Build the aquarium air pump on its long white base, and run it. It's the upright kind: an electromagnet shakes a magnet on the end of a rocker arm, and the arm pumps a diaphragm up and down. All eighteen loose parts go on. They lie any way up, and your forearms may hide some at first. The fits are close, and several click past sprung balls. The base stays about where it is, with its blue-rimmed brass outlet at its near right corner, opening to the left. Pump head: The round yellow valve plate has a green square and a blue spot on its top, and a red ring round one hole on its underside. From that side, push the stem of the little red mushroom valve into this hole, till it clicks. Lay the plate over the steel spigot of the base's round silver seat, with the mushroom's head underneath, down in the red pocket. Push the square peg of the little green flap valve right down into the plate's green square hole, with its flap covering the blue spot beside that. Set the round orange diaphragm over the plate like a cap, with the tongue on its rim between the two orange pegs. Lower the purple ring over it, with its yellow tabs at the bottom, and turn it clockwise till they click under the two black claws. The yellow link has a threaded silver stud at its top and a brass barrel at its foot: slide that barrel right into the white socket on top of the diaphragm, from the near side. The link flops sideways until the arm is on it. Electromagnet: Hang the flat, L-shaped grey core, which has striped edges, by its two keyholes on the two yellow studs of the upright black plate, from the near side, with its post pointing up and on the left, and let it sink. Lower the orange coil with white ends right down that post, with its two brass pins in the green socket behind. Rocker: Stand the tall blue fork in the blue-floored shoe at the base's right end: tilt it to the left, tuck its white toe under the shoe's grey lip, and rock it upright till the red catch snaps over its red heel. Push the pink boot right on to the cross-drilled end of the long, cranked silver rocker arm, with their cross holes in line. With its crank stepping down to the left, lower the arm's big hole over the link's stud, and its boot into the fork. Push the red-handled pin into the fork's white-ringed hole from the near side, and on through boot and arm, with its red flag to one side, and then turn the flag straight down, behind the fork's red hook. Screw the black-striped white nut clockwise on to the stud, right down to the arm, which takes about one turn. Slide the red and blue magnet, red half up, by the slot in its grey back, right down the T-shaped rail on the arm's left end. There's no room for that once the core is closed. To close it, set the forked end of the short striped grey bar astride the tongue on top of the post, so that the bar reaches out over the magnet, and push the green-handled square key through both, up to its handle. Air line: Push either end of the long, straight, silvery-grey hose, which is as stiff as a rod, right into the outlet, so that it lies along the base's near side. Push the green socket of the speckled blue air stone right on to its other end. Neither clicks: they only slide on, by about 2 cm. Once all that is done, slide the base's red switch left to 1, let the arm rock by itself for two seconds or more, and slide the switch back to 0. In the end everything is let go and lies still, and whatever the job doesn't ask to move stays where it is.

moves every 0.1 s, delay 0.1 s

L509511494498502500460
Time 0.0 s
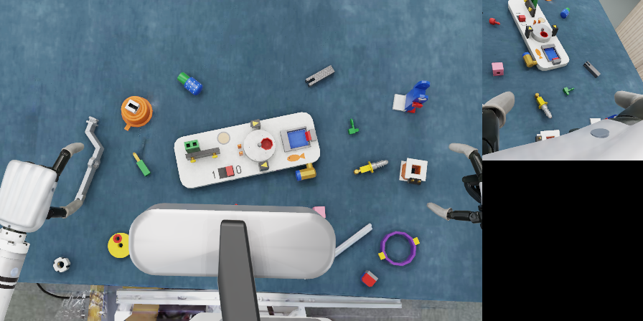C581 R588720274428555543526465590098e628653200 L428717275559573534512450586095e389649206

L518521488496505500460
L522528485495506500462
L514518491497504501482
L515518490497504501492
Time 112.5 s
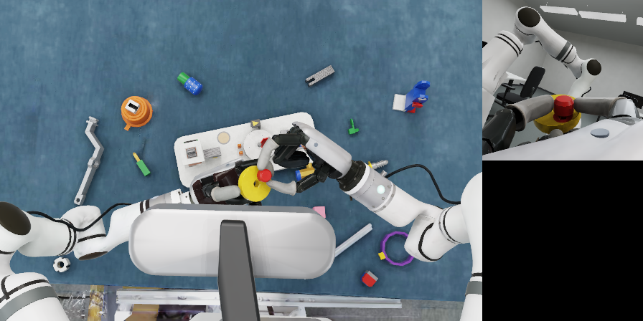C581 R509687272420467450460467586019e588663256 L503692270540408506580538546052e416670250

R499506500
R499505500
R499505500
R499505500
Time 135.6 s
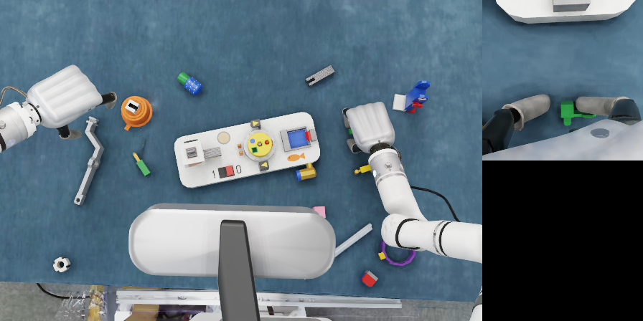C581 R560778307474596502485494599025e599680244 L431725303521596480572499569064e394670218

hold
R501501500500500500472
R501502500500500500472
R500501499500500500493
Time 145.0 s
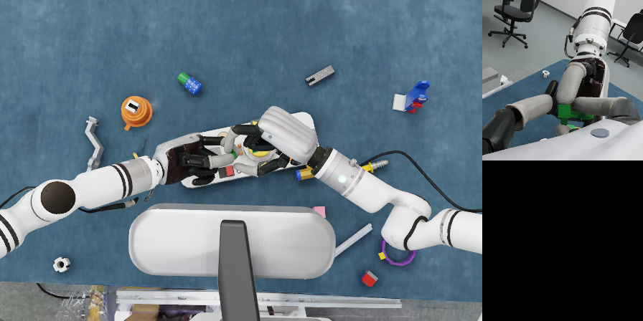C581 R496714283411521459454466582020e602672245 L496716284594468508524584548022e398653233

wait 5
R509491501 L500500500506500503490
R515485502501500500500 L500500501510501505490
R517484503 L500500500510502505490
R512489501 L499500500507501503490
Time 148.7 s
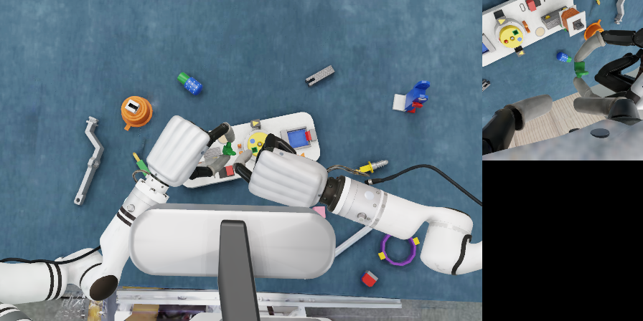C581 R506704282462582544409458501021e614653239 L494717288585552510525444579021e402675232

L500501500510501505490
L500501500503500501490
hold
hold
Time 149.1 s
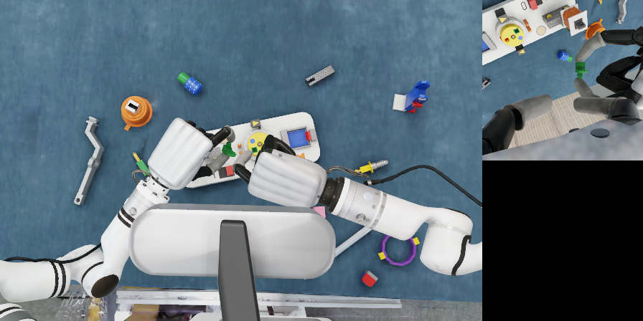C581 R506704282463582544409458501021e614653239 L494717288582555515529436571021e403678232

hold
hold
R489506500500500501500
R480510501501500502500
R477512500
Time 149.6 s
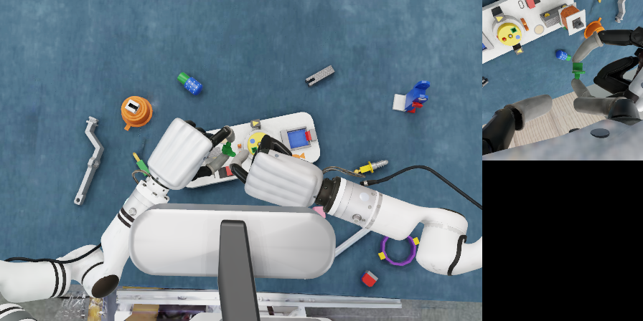C581 R504705282463581546409458500021e613655239 L494718288582555516529436571021e403678232

R485508501
R490509501500501501500
R493510503
R494511502
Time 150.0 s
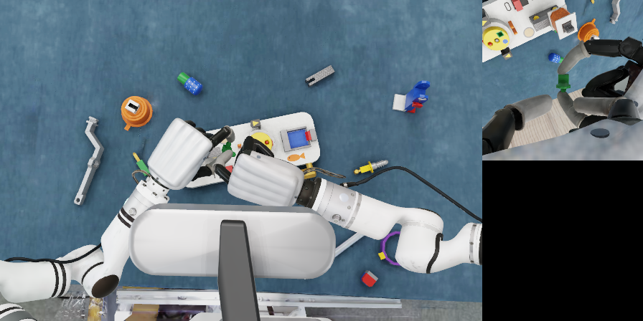C581 R497709283461580546410456500021e609663242 L494718288582555516529436571021e403678232

R496510503
R496508502
R498505501
R498505501
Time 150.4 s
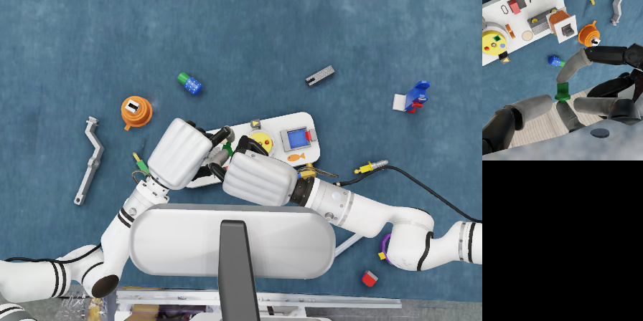C581 R496712284462580546410456501021e607667243 L494718288582555516529436571021e403678232

R497506502
R497507501
R498505501
R499503500
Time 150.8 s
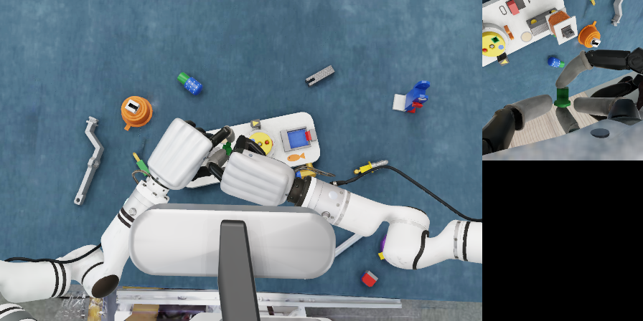C581 R495714284462580546410456501021e606668243 L494718288582555516529436571021e403678232

hold
hold
hold
R500501500500500500476
R501501500500500500476
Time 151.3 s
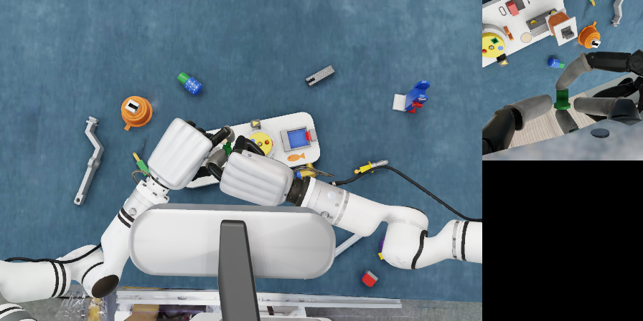C581 R495714284462580546410456501014e606668244 L494718288582555516529436571021e403678232

R500500500500500500490
R500500500500500500490
R500500500500500500490
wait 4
L500500500500500500521
L500500500500500500521
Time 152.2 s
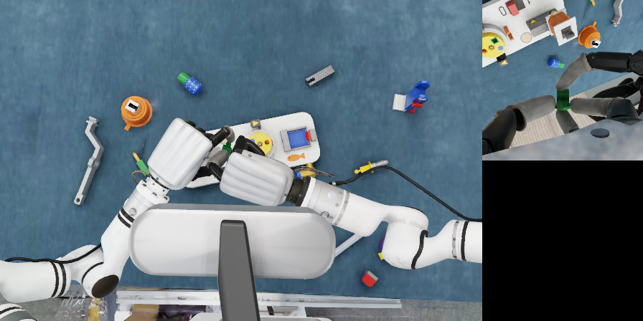C581 R495714284462580546410456500014e606668244 L494718288582555516529436571021e403678232

L500500500500500500517
L500500500500500500505
hold
hold
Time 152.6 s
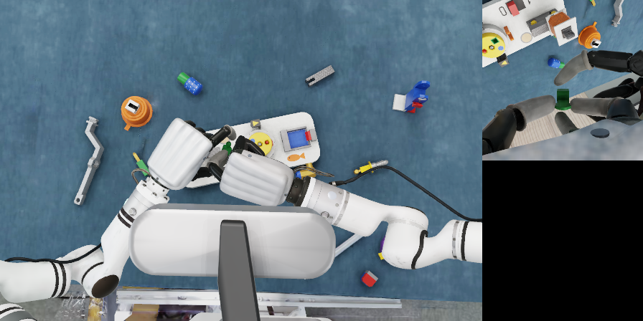C581 R495714284462580546410456500014e606668244 L494718288582555516529436571032e403678232

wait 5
R505500501492501502490
R511499502484502503490
R514499504483503502490
R514499503483503502490
R513499502483502503490
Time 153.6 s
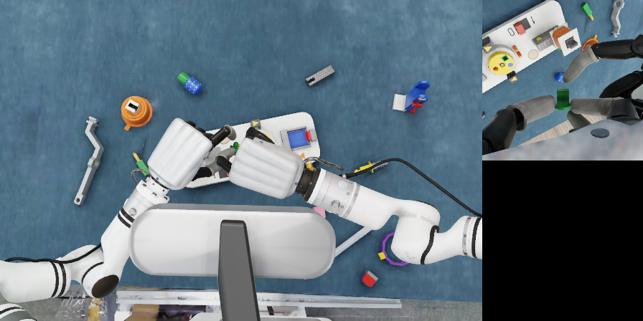C581 R499714284458587526413453515014e608662243 L494718288582555516529436571032e403678232

R514499502483502503490
R514500504484503502490
R515500504484503501490
R515500504483503502490
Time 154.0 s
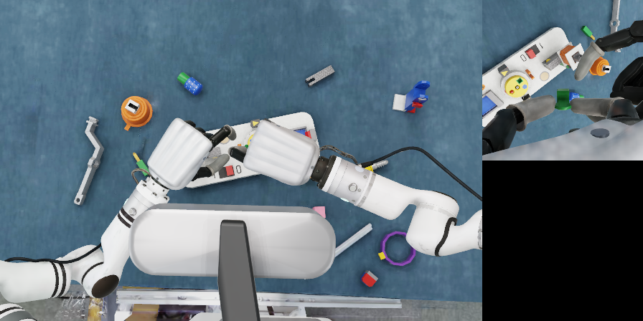C581 R503714284453588507416453529014e609655243 L494718288582555516529436571032e403678232

R515501505484502502490
R514501504484502502490
R514500504484502502490
R515500504484503502490
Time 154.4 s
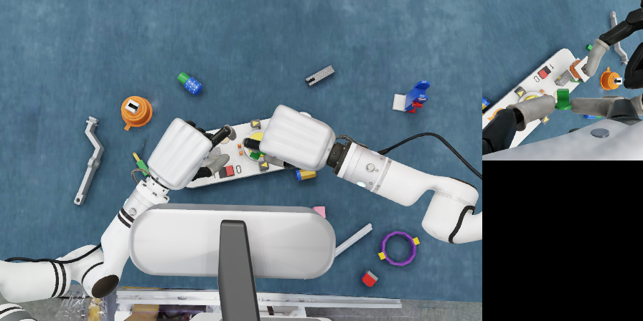C581 R509713285447583482421460546014e608647244 L494718288582555516529436571032e403678232

R515500504484503501490
R515500504484502502490
R514500504484502502490
R514501504485502501490
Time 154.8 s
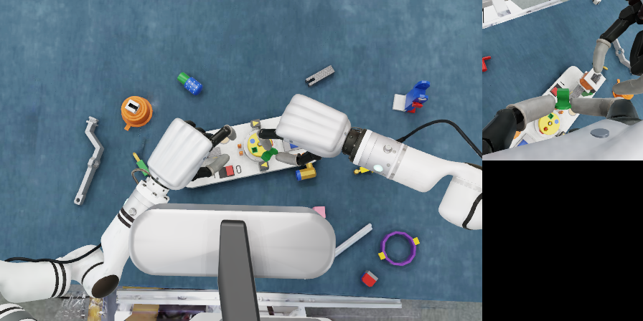C581 R515713285442573463425469559014e606642245 L494718288582555516529436571032e403678232

R511500503488501501490
R510501503491501501490
R509501502491501501490
R508501502490501501490
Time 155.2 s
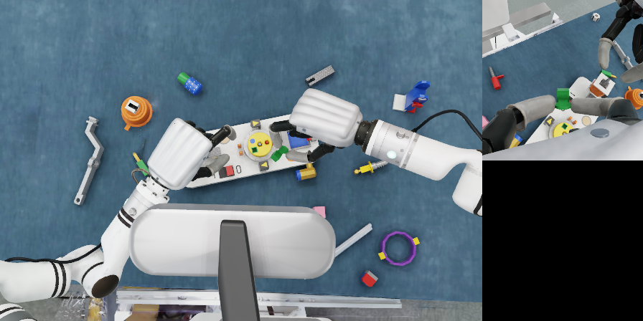C581 R518713286439565454427477564014e605640246 L494718288582555516529436571032e403678232

R508501502491501501490
R506501501493501501490
R503501500
hold
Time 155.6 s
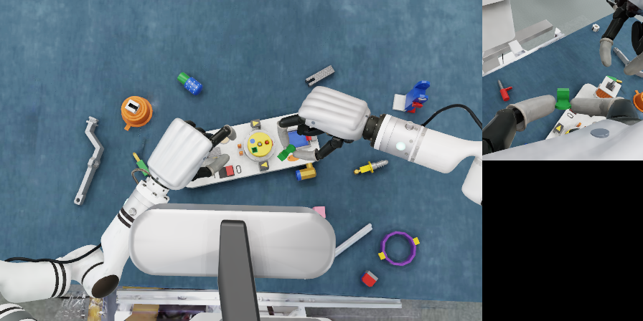C581 R521713286437557448429483568014e603640247 L494718288582555516529436571032e403677232

hold
hold
L491488493
L482476486
L486478487505504505500
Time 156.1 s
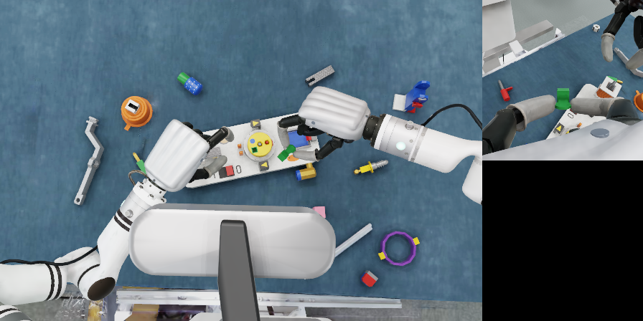C581 R521713286437557448428483568014e603640247 L491715286582555515529437572032e402675231

L495486491510509509500
L502492494511510509500
L503496497510509509500
L506498498510509509500
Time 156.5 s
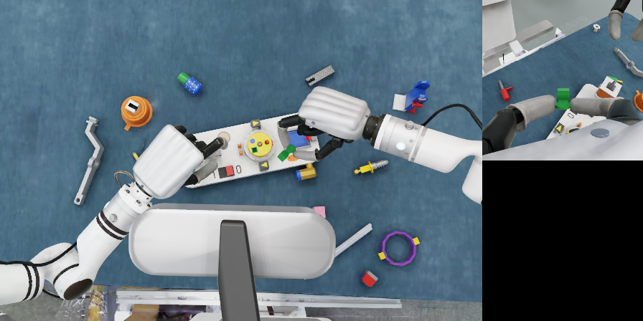C581 R521713286437557448428483568014e603640247 L490709283578561514543432559032e399666232

L507498498511510510500
L508499498512511510500
L507499498513511511500
L507499498512511511500
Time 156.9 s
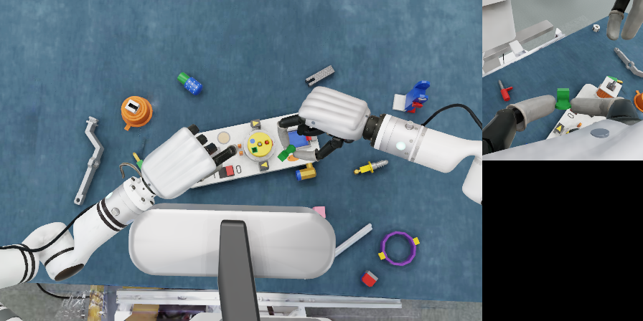C581 R521713286437557448428483568014e603640247 L493708282570569514561430538032e401661237

L508499498512511511500
L508500498512511510500
L507500498513510510500
L507499498513510511500
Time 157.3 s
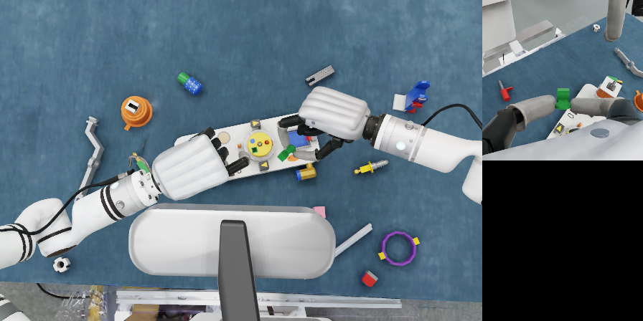C581 R521713286437557448428483568014e603640247 L496708281563576517574435516032e404655241

L508499498512511511500
L508499499512511511500
L507499499512511511500
L507499498513511511500
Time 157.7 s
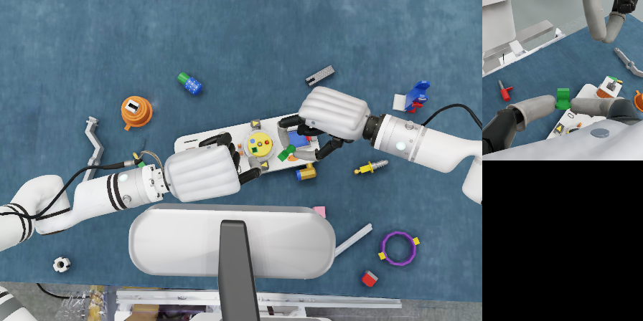C581 R521713286437557448428483568014e603640247 L499708280556580521583444496032e407650245

L507499498513511511500
L508499498512511510500
L508499499512510510500
L507499499513510511500
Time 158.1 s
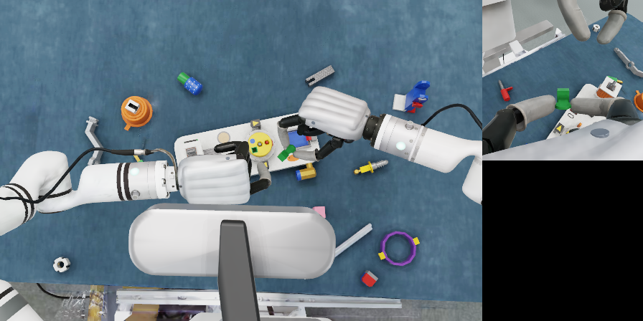C581 R521713286437557448428483568014e603640247 L502707279548583528587458474032e412643248

L507499498513511511500
L508498497512511510500
L508499498512511511500
L508499499513511511500
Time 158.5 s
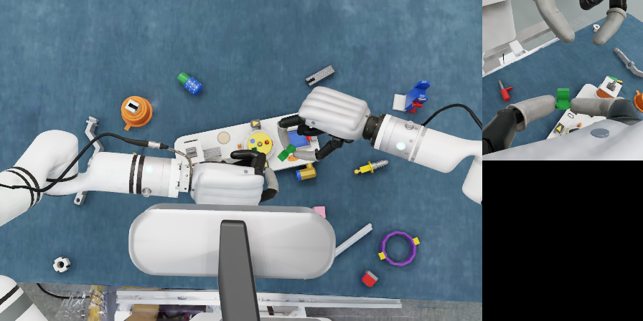C581 R521713286437557448428483568014e603640247 L505707278541584536586477455032e417636250

L508498498513511510500
L504499499508506506500
L504499499507506506500
L505500498509508508500
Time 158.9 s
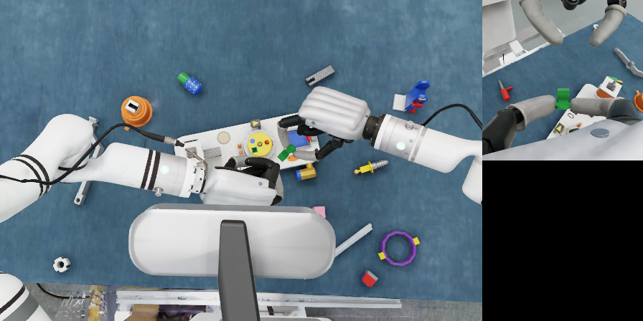C581 R521713286437557448428483568014e603640247 L508706277536582544582494443032e421630250

L505499498507507506500
L505499498507506507500
L505499499509508508500
L505498498508507506500
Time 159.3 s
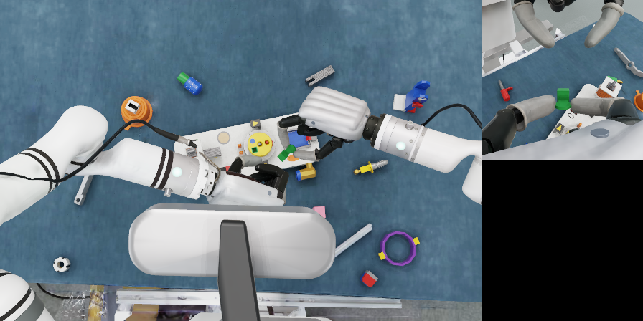C581 R521713286437557448428483568014e603640247 L511705276533580550574511434032e426625251

L501500500504503503500
hold
hold
hold
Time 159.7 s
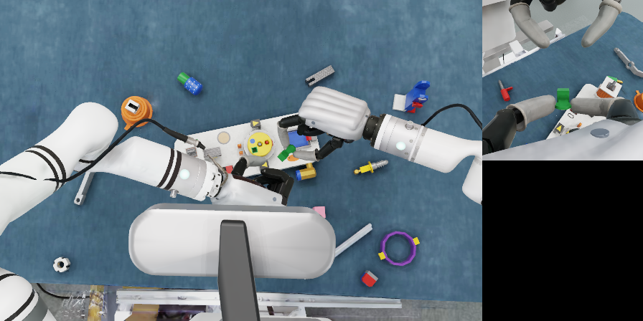C581 R521713286437557448428483568014e603640247 L511705277533579552572515432032e428623251

hold
L507506508500500501496
L512511514499500502500
L513512516499500502500
L509508510
L505509505
